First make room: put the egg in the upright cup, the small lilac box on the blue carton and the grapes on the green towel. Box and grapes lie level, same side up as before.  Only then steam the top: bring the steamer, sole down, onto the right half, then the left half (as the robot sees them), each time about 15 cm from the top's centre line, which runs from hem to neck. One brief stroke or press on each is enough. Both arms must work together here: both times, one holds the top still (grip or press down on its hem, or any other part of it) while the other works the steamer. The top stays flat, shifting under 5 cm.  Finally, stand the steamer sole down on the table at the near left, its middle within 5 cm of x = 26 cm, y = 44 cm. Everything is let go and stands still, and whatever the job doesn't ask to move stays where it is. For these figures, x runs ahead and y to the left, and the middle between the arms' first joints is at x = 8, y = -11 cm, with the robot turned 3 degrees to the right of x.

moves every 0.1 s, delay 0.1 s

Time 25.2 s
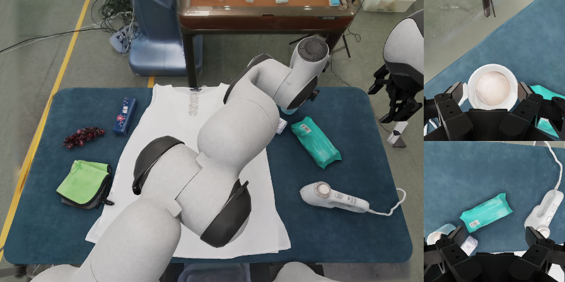C567 R612637329501600495504495400085e572544222 L579683376523593529577501436076e491599267

L502500499
L502500499
hold
hold
hold
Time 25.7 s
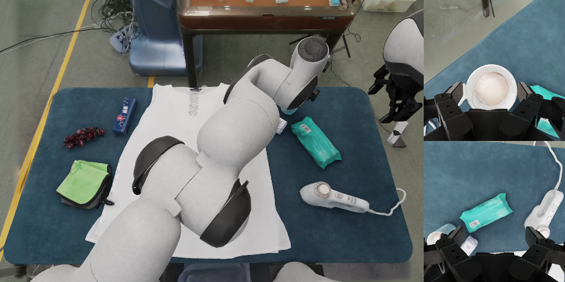C567 R612637329501600495504495400085e572544222 L580682375523593528577500436076e491599267

hold
hold
hold
hold
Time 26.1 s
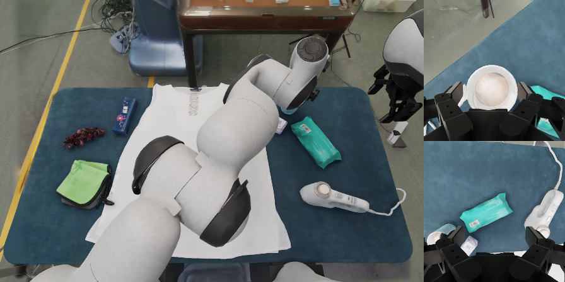C567 R612637329501600495504495400085e572544222 L580682376524593529576500435076e491599267

hold
L499487498500498500500
L498475498499497500500
L495466494497490499500
L491460490495483500500
L485468484493476501509
L480478479492473502509
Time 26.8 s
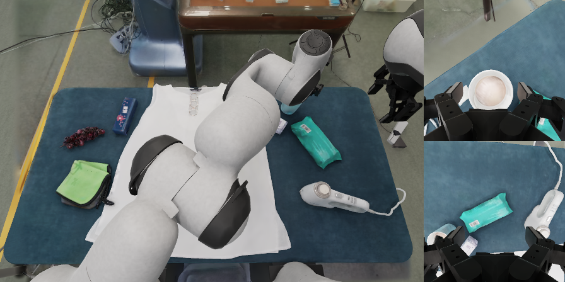C567 R612637329501600495504495400085e572544222 L580674376524593530583497444078e491595266

L478489476492471502507
L477496476491470502500
L477500478491469502500
L477501479491469501500
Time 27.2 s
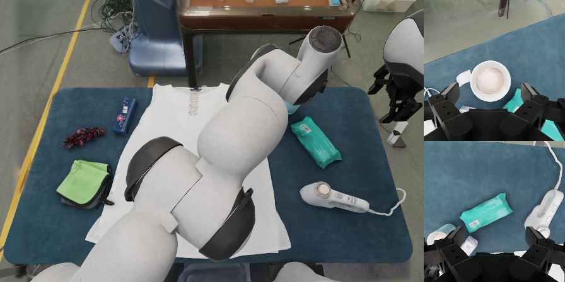C567 R612637329501600495504495400085e572544222 L576673371516595528595492471085e492591262

L479501481492469501500
L480501482492469501500
L482502483492470501500
L483503484492470501500
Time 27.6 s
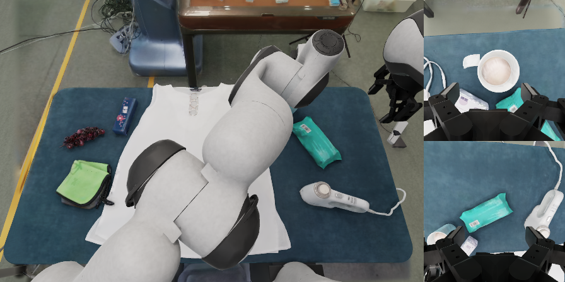C567 R612637329501600495504495400085e572544222 L573676368511596525599490496085e493590260

L484504485492470501500
L485505486492469501500
L487507487492469502500
L488509488493469502500
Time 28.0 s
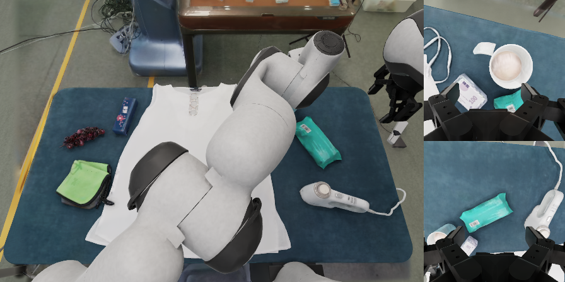C567 R612637329501600495504495400085e572544222 L569678364506598520596489524085e494590259

L490510490493470502500
L492511491494470501500
L492512491494470501500
L492513491494470502500
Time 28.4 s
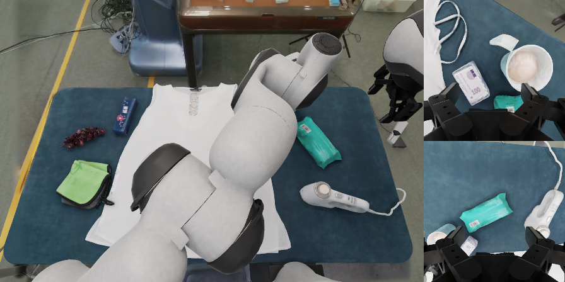C567 R612637329501600495504495400085e572544222 L566683361503599514586491551085e495591259

L490516490494471502500
L490517489495474502500
L491516490496478502500
L490515490497484503500
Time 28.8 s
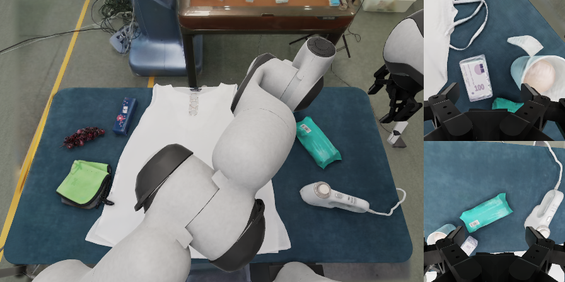C567 R612637329501600495504495400085e572544222 L565687358502600508571493570085e496592259

L488516489497489504500
L487516490498492504500
L489514491499494503500
L490511492500495503500
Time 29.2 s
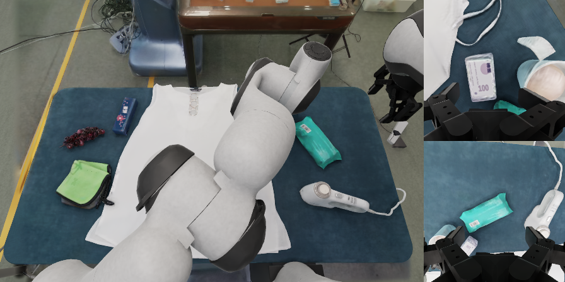C567 R612637329501600495504495400085e572544222 L563692356500600506566496575085e496593259

L493508493500495502500
L494506494501495502500
L495502496501496501500
L496500497501496501500
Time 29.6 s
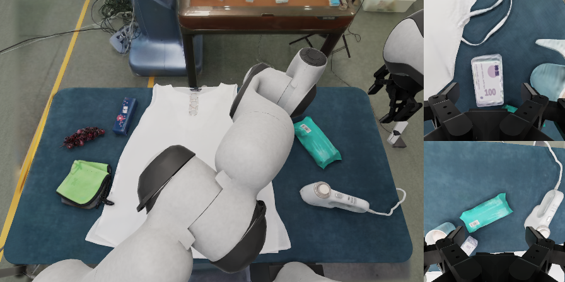C567 R612637329501600495504495400085e572544222 L561695354499600505565497576085e497593259

L497497498501497501500
L498495498501497502500
L498495498502497502500
L498495499502497502500
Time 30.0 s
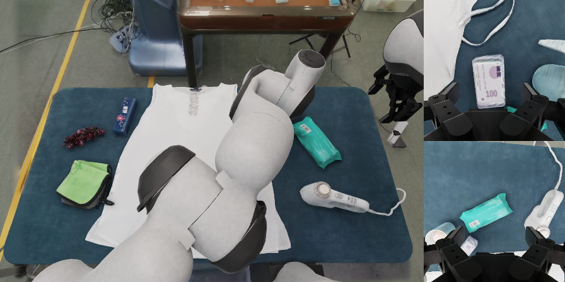C567 R612637329501600495504495400085e572544222 L561696354499600505564497576085e497593259

L498495498501497501500
L499496498
L498497498
L498498498
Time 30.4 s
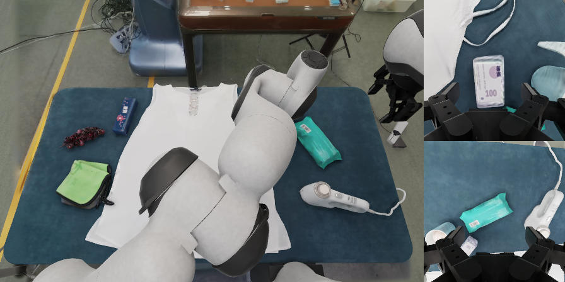C567 R612637329501600495504495400085e572544222 L561695354498600506563497578085e497592258

L498498498
L499499499
hold
hold
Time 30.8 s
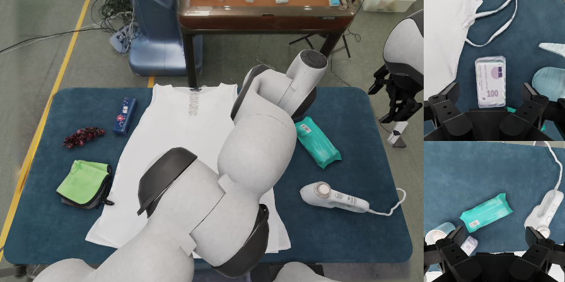C567 R612637329501600495504495400085e572544222 L560694354498600506562497578085e497592258

hold
hold
L501502500502500497485
L501503501503500495485
L500507501505499491488
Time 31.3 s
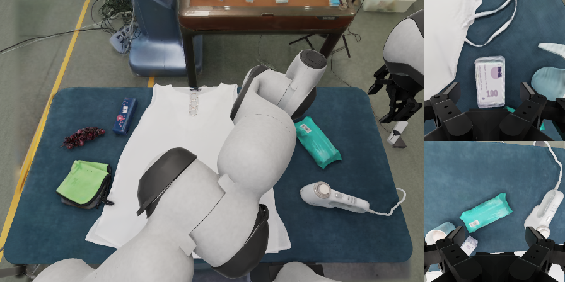C567 R612637329501600495504495400085e572544222 L561695354500600507561494579072e497591257

L498510500507499488500
L498518498505500490500
L497525495502501494500
L498524494500502497500
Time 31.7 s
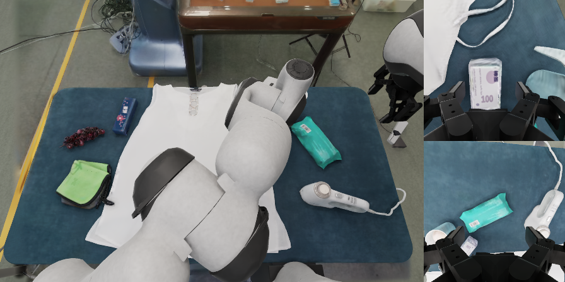C567 R612637329501600495504495400085e572544222 L560700355509599514558484580070e497589256

L501520497
L503513501
L504508504
L504506505
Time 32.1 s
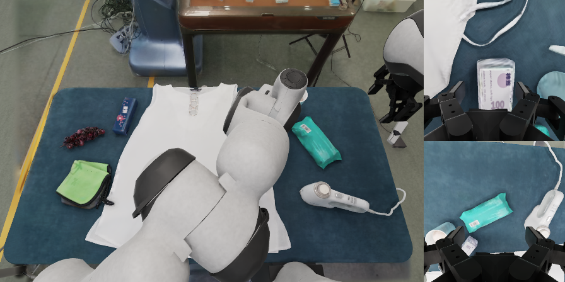C567 R612637329501600495504495400085e572544222 L559703353509599514558484580070e497589256

L504505505
L504505505500502499460
L504505505500502499460
L504504505500501499460
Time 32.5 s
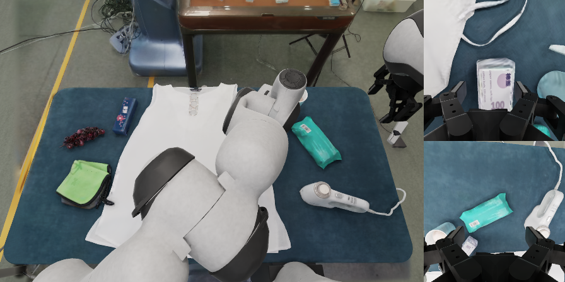C567 R612637329501600495504495400085e572544222 L559704353510599513559483579057e496589257

L504503504500501500460
L504502503500500500460
L503502502500500500460
L502502500500500500460
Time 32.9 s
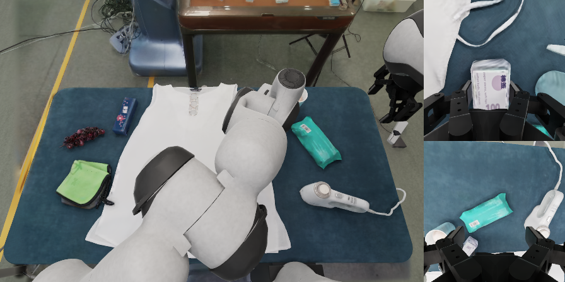C567 R612637329501600495504495400085e572544222 L560704354511598514559482579047e496590257

L500502500500500501460
L500502499
L500502499
L499502499
L499502499
L499491499
L499481499
L499467498
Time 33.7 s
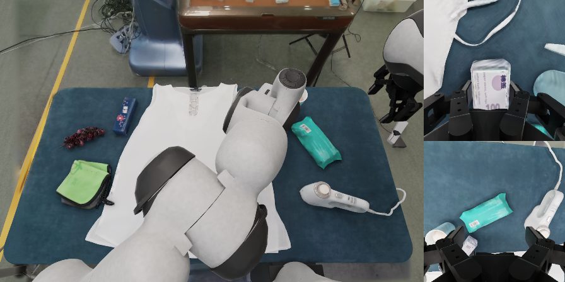C567 R612637329501600495504495400085e572544222 L561704355511598514559482578047e496590257

L498455498
L495446497
L492440495
L491453494
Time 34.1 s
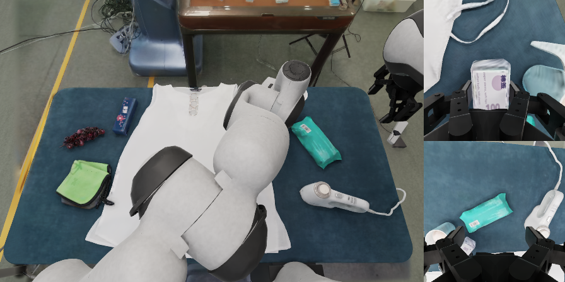C567 R612637329501600495504495400085e572544222 L563694356513598514559481578047e495587256

L490467492
L489482492499499503490
L488490492500499504490
L488492492500499504490
